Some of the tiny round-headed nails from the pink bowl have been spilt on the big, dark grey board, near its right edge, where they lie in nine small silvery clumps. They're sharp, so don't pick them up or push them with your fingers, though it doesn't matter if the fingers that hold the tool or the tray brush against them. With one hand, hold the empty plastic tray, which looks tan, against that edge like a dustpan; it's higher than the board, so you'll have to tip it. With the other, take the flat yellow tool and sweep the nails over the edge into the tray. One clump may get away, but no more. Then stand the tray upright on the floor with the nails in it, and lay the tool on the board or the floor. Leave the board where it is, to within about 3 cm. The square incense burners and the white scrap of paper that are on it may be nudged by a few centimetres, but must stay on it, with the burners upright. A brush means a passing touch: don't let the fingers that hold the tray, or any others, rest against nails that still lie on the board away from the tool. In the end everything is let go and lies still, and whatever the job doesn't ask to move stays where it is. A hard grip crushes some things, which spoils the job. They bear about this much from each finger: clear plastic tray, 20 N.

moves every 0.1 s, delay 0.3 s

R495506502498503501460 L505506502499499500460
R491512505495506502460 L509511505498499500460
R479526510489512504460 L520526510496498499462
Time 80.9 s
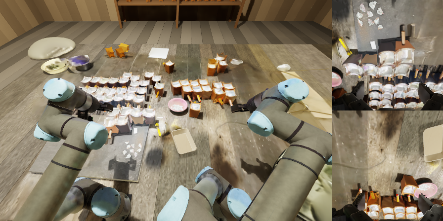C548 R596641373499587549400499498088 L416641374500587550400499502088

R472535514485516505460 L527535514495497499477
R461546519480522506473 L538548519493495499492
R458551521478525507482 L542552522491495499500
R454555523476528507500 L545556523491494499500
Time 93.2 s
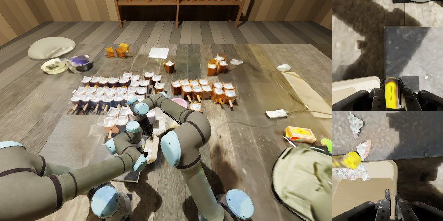C548 R474730383538585462530527591008 L454735342498598479400500510022

R502500508 L439499523
R502500505 L441500522
R501499502 L452504518499500500490
L462507516
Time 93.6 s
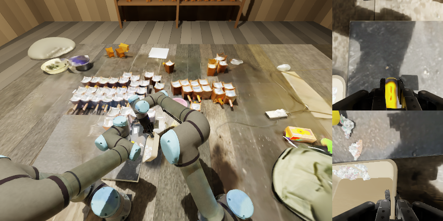C548 R475729387538585462530527591008 L433732349498598478400500510021

L478510509
L487509506
L495506502
L497504500
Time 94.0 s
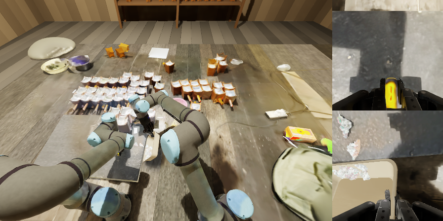C548 R475729388538585462530527591008 L416734356498597477400500510021

hold
hold
hold
hold
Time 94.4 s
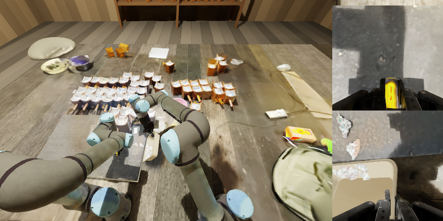C548 R475729388538585462530527591008 L414736357498597477400500510021

R499501501 L503500501
R499501501499501499500 L506500501
R498502501 L514501502
R498502500 L519501502
R499502500 L528501501
R499502500499501500500 L533500499
R499502500 L538500498
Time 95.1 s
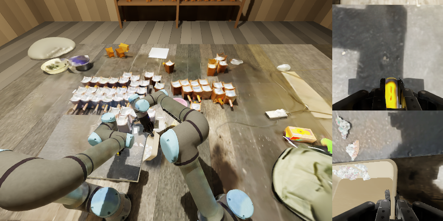C548 R475729389538584461531528591008 L417736357498597477400500510021

L538500498
L538500497
L538499497
L538499496
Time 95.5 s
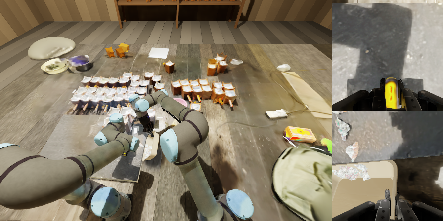C548 R474729389538584460532528590008 L429736357498597477400500510021

L538499497
L537499497
L535500497
L531499498
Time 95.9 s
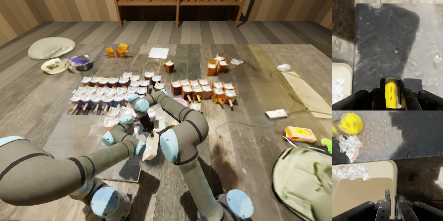C548 R474730389538584460532528590008 L442736355498597477400500510021

L527500499
L519498500
L512498500
L499495500
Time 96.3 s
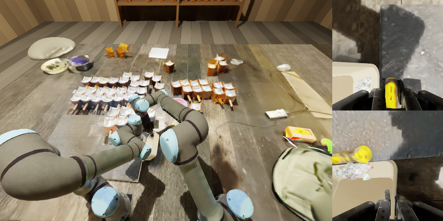C548 R474730389538584460532528590008 L453736354498597477400500510021

L490493501
L473491503
L463491504
L452493505
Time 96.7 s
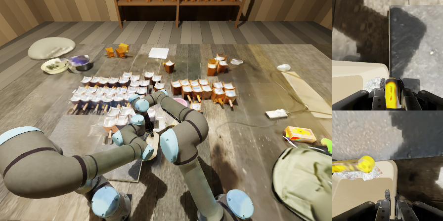C548 R474730389538584460532529590008 L457736354498597477400500510021

L448496505
L452498505
L459499504
L474499503
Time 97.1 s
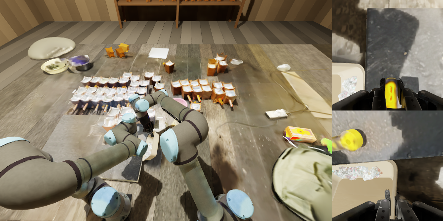C548 R474730389538584460532528590008 L443733355498597477400500510021

L483500502
L495499501
L498499501
hold
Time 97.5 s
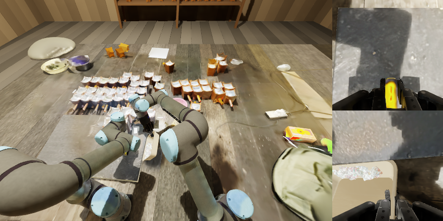C548 R474730389538584460532528590008 L429733356498597477400500510021

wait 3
R502500499501500504500 L500501500
R504500499501501508500 L500502500
R510500499503502517500 L500505500
R512499500504503524500 L500507500
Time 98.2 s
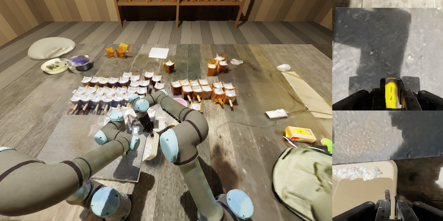C548 R474730389537584460532528590008 L428733357498597477400500510021

R516499500505503533500 L500508499
R517499500504504537500 L500507499
R518499500504505540500 L500506499
R516499499504505540500 L500504500
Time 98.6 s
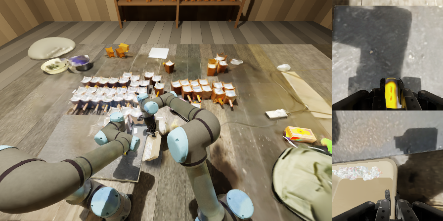C548 R477731388516592463528532591008 L428734357498597477400500510021

R515500499504505540500 L500503499
R513500499504505540500
R511500500503505540500
R509499500502505539500
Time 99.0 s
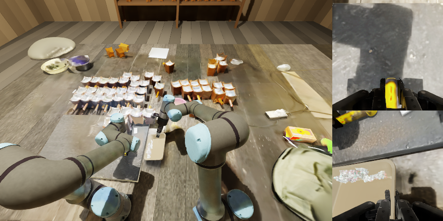C548 R483731388468589469516538591008 L428736357498597477400500510021

R507500500501504532500
R506503499501503525500
R502506500501501509500
R501509500501500498500
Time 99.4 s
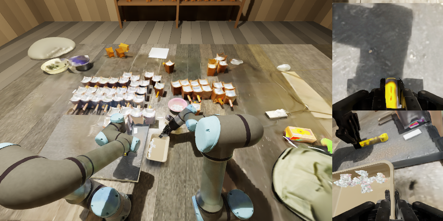C548 R487731388431567475504538592008 L428736357498597477400500510021

R498511500500498485500
R498513499501498480500
R497512500501498480500
R498511500501498483500
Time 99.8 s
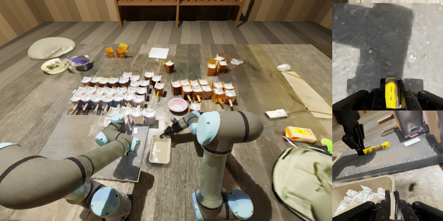C548 R488733388420556477500537593008 L428736357498597477400500510021

R499507501500499491500
R500505500500499495500
R500503499
hold
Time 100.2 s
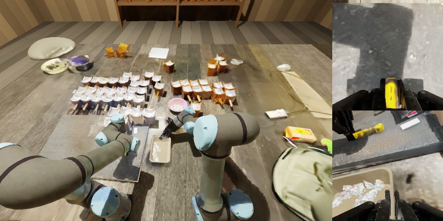C548 R487737388436573475506536593008 L428736357498597477400500510021

hold
hold
hold
hold
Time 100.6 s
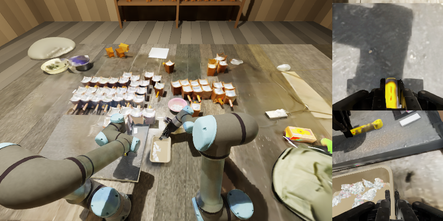C548 R487738388438574475506536593008 L428736357498597477400500510021

R500500500500500500519 L500500500500500500527
R500500500500500500519 L500500500500500500527
R501499500500500500518 L500499500500500500527
R501498501500500500506 L500498500500500500518
R502493502 L500492500500500500506
R504487505 L500486501
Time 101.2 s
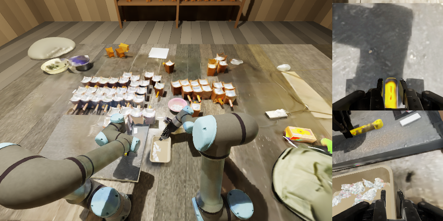C548 R487738388438574475506536593024 L428736357498597477400500510036

R507478508 L497475503
R509472510 L494469504
R513464510 L486459507
R517460510 L481456508
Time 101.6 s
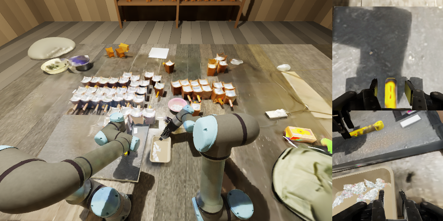C548 R487737388438574475506537593027 L428734356498597477400500510048

R523455510 L476454510
R526452510 L475456510
R525456508 L479465509
R521461507 L484473507
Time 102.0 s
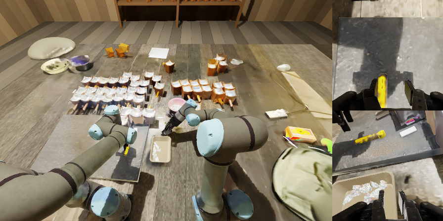C548 R493724391438574475506537593027 L423719359498597477400500510048

R514474505 L492486503
R509482504 L496493502
R504493502
R503496502
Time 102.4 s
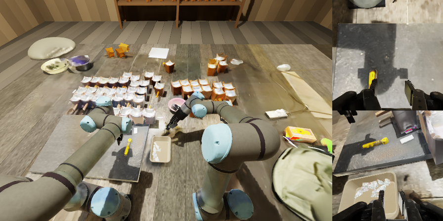C548 R501709393438574475506537593027 L416707362498597477400500510048

R501498501
R501498501
hold
hold
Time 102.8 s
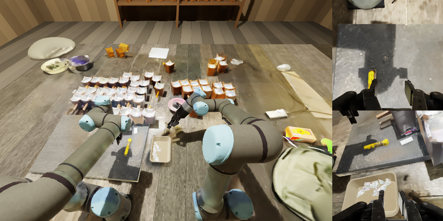C548 R502706394438574475506537593027 L416707362498597477400500510048

hold
hold
hold
hold
